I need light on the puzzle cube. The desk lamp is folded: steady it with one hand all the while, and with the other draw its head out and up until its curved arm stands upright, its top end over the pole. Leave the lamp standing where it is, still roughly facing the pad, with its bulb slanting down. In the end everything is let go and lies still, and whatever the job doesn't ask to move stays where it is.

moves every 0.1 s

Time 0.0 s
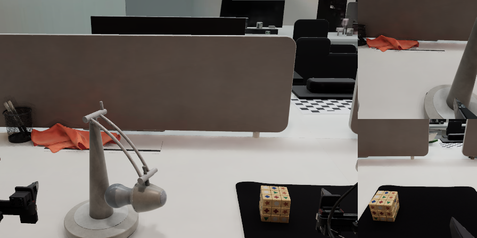C520 R574581385498507600600503502088 L431582391512504599599495488088

R488496504499493499500 L505498503500503500500
R475492507498487498500 L509495505500506500500
R457484512499478498500 L516490508502510501500
R447479515500473498500 L520484511504512501500
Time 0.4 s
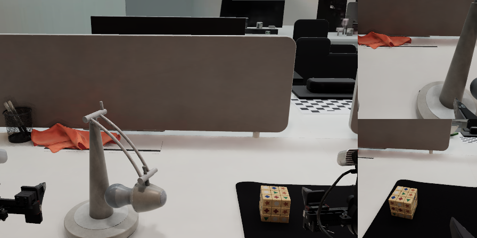C520 R564581389480514597598503520088 L434583394520507598598495481088

R441482516500470497500 L521483512505513501500
R439485516501470498500 L521483512506514501500
R438492514502470498500 L520485511506514501500
R437496511502470499500 L520487511506514501500
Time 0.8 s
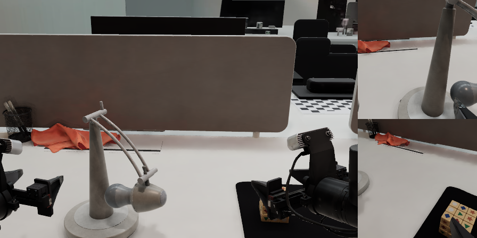C520 R541581395445520581583503555088 L442581398536506593593495464088

R435503507502469499500 L520489511506514501500
R434508504502469500500 L520490510506514501500
R440513498503472501500 L517492508506513501500
R447515495503475501500 L515493507505511501500
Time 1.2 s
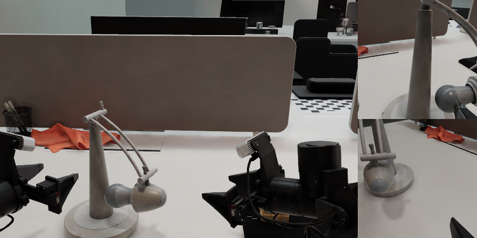C520 R518588397420522555558504582088 L448581401551504586586496449088

R458513493503480501500 L512495505505509501500
R466511492503484502500 L510495504504508501500
R478507493502489502500 L507495502504505501500
R486503495502492501500 L504495502503503501500
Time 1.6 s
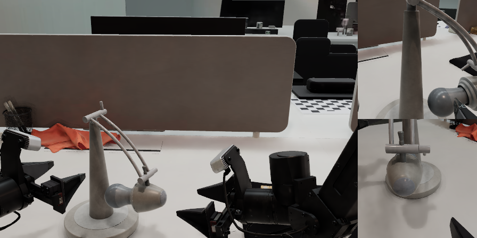C520 R506594395411522541542505590088 L451581403557502582582498443088

R493498497502495501500 L502496501503502501500
R496497498502497501500 L502497500
R497496498 L501496500
R498497498 L501497500
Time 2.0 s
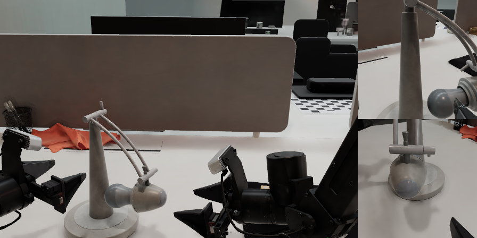C520 R505594395410521539540504591088 L452581403558502581581499442088

R498497499 L501498500
R498497499 L501497500
R499498499 L500498500
R499499499
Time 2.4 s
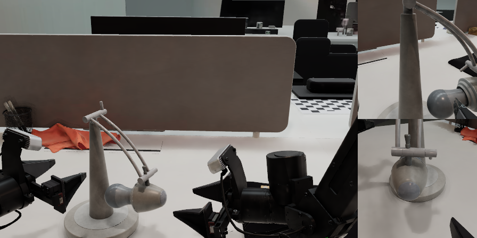C520 R505593395410520538540504592088 L452581403559501581581500441088

hold
hold
hold
R490502504 L505500507
R481505509501498500500 L510500514500499499500
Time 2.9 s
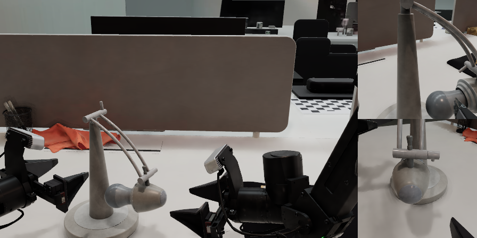C520 R502594396409520536538503593088 L454581404560501580580500440088

R474507513 L512500520
R471507515 L512498523501497500500
R469506515 L513498524
R470506515 L513499524
